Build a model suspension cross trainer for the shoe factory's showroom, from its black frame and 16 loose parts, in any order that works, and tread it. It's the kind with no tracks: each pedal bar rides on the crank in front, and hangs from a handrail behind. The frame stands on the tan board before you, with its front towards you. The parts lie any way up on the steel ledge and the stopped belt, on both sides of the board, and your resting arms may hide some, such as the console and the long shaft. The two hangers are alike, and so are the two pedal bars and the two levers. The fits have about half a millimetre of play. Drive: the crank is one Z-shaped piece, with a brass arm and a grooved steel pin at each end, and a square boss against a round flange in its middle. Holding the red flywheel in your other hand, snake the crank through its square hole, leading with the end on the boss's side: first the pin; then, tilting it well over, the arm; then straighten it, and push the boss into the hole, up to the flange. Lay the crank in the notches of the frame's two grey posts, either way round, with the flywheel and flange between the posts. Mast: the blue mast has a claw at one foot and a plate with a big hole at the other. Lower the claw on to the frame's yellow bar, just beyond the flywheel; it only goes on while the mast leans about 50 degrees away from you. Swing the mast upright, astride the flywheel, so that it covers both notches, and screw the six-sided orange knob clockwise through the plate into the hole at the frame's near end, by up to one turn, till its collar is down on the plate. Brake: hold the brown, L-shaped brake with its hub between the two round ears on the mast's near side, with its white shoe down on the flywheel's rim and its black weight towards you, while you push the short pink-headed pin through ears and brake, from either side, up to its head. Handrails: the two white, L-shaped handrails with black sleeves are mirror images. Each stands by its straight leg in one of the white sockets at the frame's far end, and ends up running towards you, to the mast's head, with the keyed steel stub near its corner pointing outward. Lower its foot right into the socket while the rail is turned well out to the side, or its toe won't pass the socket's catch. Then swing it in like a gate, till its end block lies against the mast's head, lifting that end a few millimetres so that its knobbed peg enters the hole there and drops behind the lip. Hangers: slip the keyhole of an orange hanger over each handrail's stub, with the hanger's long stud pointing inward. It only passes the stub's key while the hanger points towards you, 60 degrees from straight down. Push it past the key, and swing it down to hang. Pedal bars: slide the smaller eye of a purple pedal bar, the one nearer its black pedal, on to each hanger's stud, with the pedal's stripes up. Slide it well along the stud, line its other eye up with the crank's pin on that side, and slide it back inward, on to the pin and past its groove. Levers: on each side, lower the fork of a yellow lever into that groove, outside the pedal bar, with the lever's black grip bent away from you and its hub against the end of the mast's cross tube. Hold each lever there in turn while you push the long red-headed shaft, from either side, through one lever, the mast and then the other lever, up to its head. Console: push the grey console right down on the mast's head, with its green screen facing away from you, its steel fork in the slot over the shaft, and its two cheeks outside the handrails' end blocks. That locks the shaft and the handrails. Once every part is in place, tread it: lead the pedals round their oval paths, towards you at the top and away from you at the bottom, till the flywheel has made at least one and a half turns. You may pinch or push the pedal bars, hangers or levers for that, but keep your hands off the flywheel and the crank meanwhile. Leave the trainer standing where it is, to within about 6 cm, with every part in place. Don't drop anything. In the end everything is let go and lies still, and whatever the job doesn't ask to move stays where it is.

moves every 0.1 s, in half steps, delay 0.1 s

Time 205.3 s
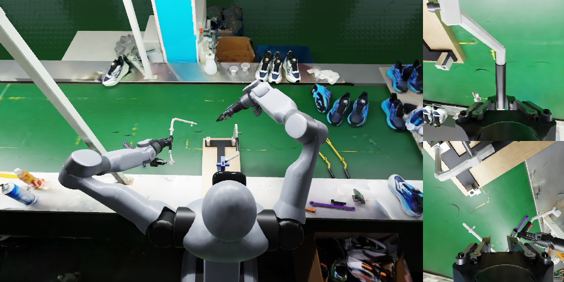C557 R499757449435576505457469416029e578665367 L437789442528563573404520520017e382673333

L533460506500526528490
L533460506502526528490
L535460506502526528490
L535458506499526526490
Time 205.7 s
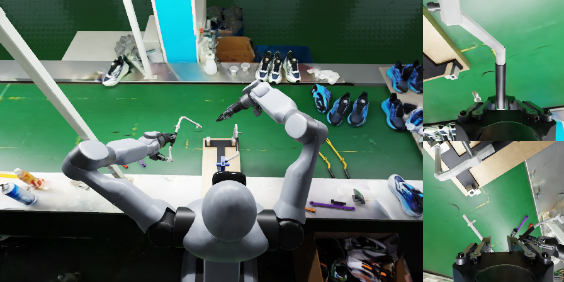C557 R499757449435576505457469416029e578665367 L442783442528568568407503536017e390663336

L537458507499526526490
L532456510502526528490
L534456510502526528490
L534456510502526528490
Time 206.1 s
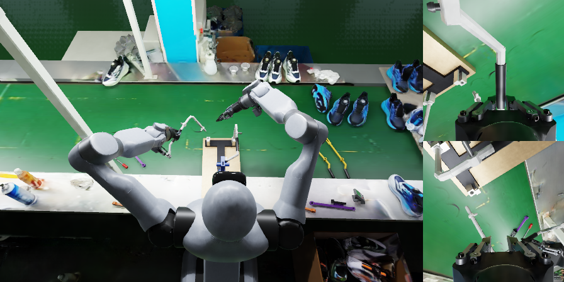C557 R499757449435576505457469416029e578665367 L449776441526575561419483556017e401652338

L534458510502526528490
L534458510501526526490
L534456510501526526490
L532456510502526528490
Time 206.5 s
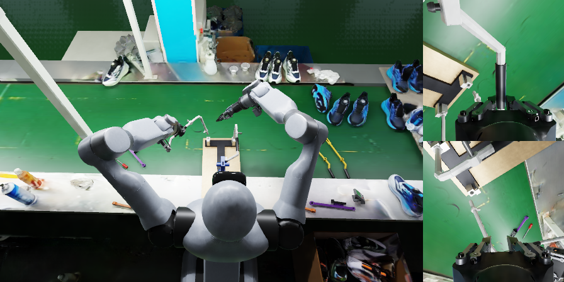C557 R499757449435576505457469416029e578665367 L455768442522580556436469570017e413644338

L534456510502526528490
L523482509500516516490
L511504509501506506490
L502520504
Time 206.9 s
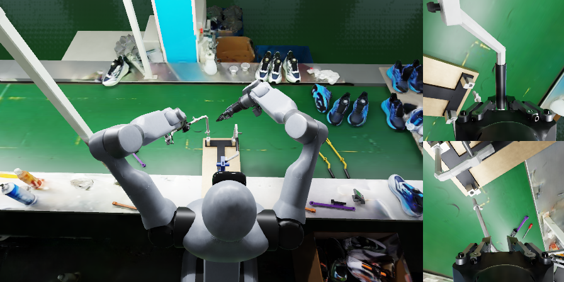C557 R499757449435576505457469416029e578665367 L460763443517583553452460578017e422639338

L504518501501502504490
L504516501
L506516501500504502490e498508512
L504518501
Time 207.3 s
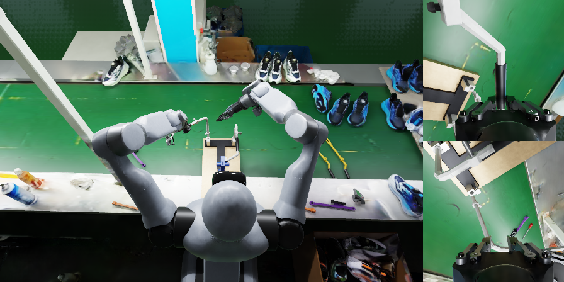C557 R499757449435576505457469416029e578665367 L460766443516583553454459579017e423640340

L504514499
L502508500
hold
hold
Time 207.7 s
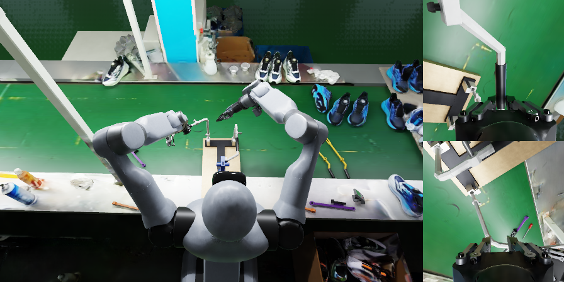C557 R499757449435576505457469416029e578665367 L460768443516583553455459579017e423641342

hold
L500508502
L500512502
L500510500
L500508500
L500508500
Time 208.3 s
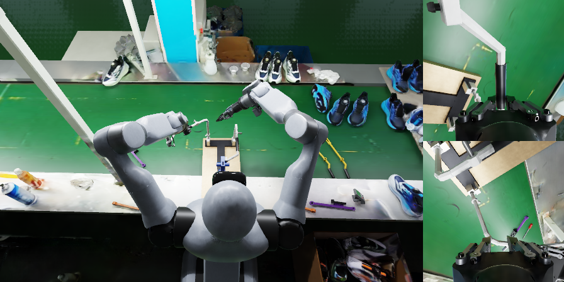C557 R499757449435576505457469416029e578665367 L460770443516583553455459579017e422642343

L500510498
L500510500
L500508500
L500508500
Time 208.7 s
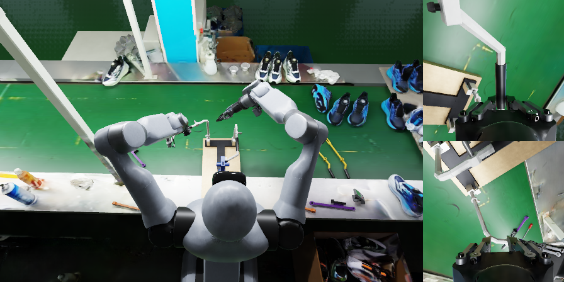C557 R499757449435576505457469416029e578665367 L460771443517583553455459579017e422642344

L500508500
L500510500
L502510498
L501510496
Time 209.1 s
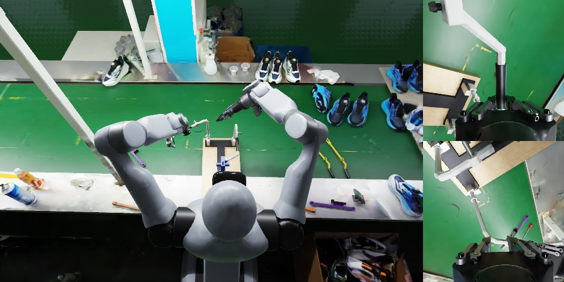C557 R499757449435576505457469416029e578665367 L460771444516583553455458579017e422643344

L503510494
L503510494
L503510494
L503508494
L503508494
L503510494
L503510494
L503508494
L503508494
L503510494
L503510494
L503502494
L503494494500500502490
L505488495
L506482499504500501490
L502486502
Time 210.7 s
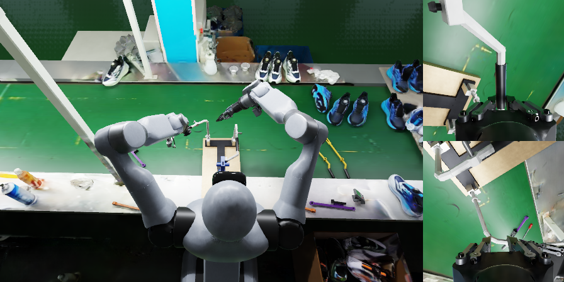C557 R499757449435576505457469416029e578665367 L460770443515583554455457578017e423642343

L502494498
hold
hold
hold
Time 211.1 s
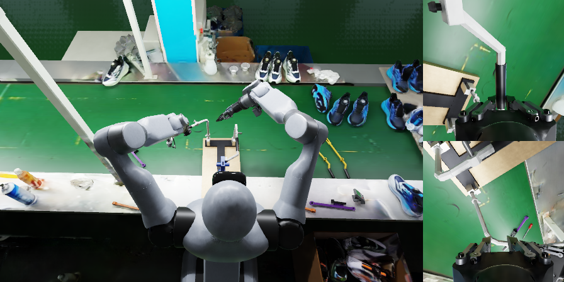C557 R499757449435576505457469416029e578665367 L460770443515582555455456578017e423641343

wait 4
L500502500
L498504500
L498508498
L498512498
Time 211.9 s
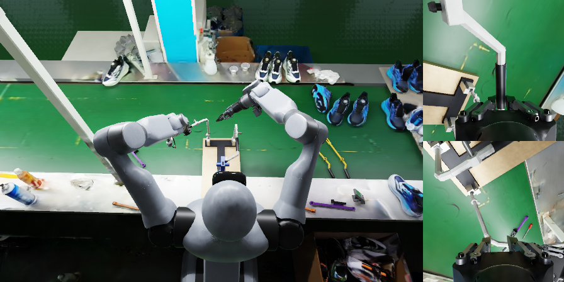C557 R499757449435576505457469416029e578665367 L460769443515582555455456578017e423641342

L500514498
L500512498
L500512498
L500512498
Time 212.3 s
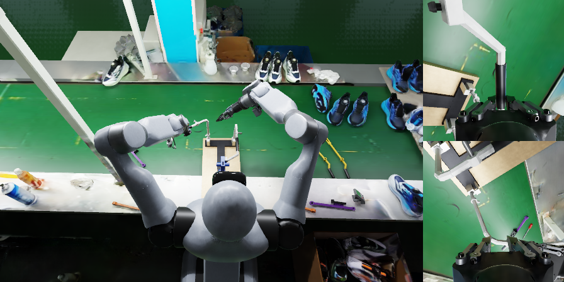C557 R499757449435576505457469416029e578665367 L460771444515582555455456578017e423642343

L500512498
L498512498
L498510498
L498508496
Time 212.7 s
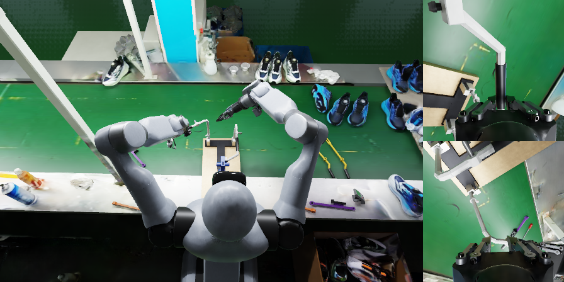C557 R499757449435576505457469416029e578665367 L460771444515582556455456577017e423642344

L498508496
L498508496
L498508496
L498508496
L499508496
L499506496
L499506496
L499506496
L501504496
L501504496
L501502496
L501502496
L501502496
L501502496
L501502496
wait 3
L502494500498500502490
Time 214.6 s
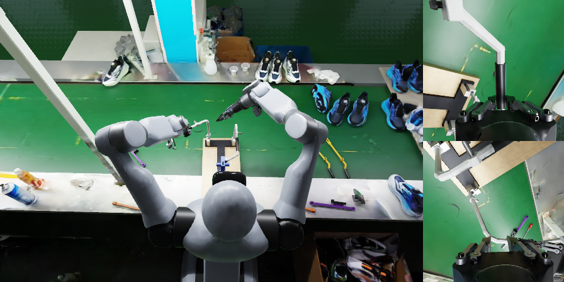C557 R499757449435576505457469416029e578665367 L460772444515582555455456578017e423642344

L502486500497500504490
L502478504
L501472508501500504490
L500476512
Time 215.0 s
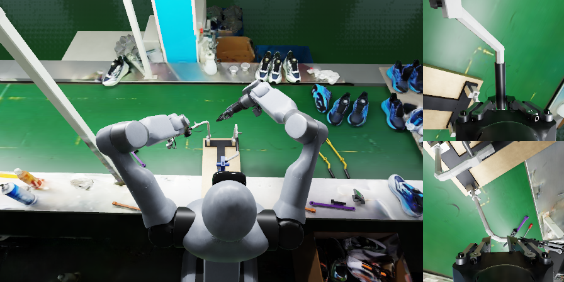C557 R499757449435576505457469416029e578665367 L460772441513584552456458579017e424641344

L502482514
L500488512
L500488512
L500488512
L500488512
L500488512
L501490510
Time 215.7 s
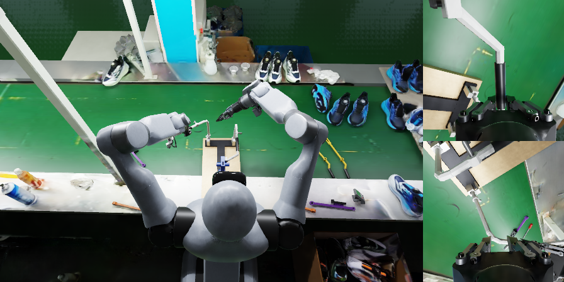C557 R499757449435576505457469416029e578665367 L460770442512584552456457579017e425641343

L501492506
L501496504
L501498504
hold
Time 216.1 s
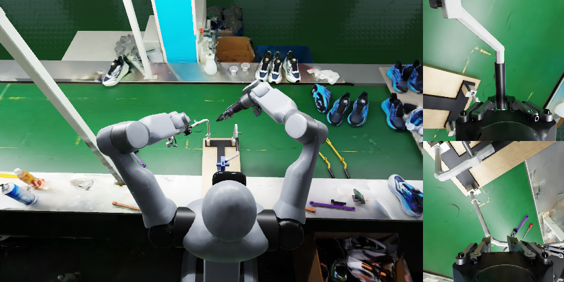C557 R499757449435576505457469416029e578665367 L460769443512584553456457579017e426640343

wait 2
L501500504496498502490
L499502504495498505490
L501506504
L500510500
L500510498e483512508
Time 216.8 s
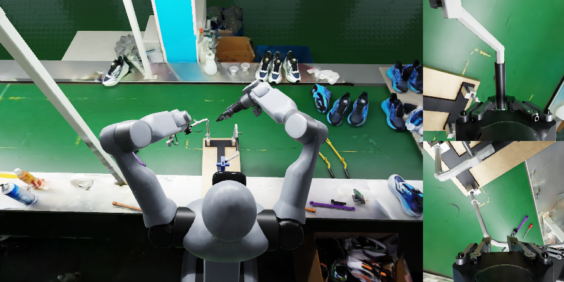C557 R499757449435576505457469416029e578665367 L460770443510585551457457579017e427641344

L500510500e481512506
L502510498
L500510498
L500510498
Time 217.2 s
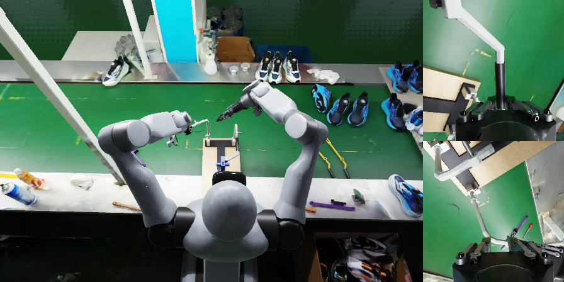C557 R499757449435576505457469416029e578665367 L460771444510585551457457579017e425642345

L500510498
L499508496
L499508496
L499508496
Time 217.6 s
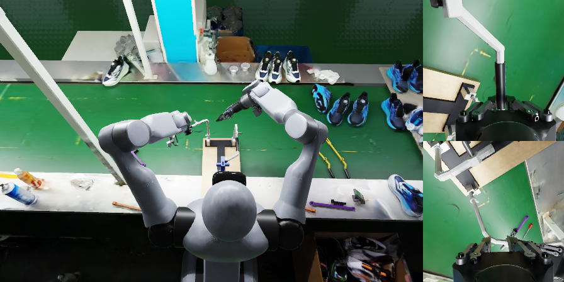C557 R499757449435576505457469416029e578665367 L460771444510585552456457579017e425642345

L499508496
L499508494
L499508494
L501506494
L501506494
L499506494
L499506494
L501506494
L501506494
L499506494
L499500494
L499492494498498502490
L499486494
L504480498
L502486500
L500492500
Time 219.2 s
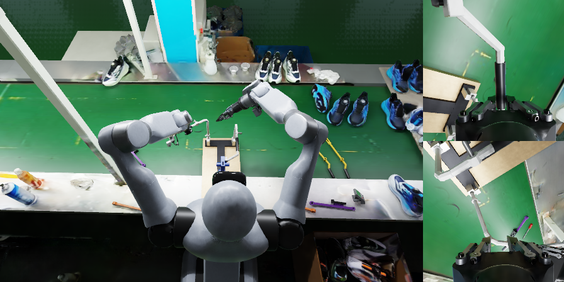C557 R499757449435576505457469416029e578665367 L460770443509586551456457579017e426641344

hold
hold
hold
hold
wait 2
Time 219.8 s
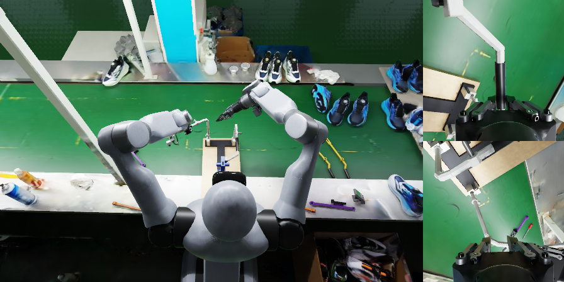C557 R499757449435576505457469416029e578665367 L460769443509585551456457579017e426641344

hold
L498502500
L498506500
L498508500
L498512500
L500512500
L500512498e487510506
L500510500e485510506
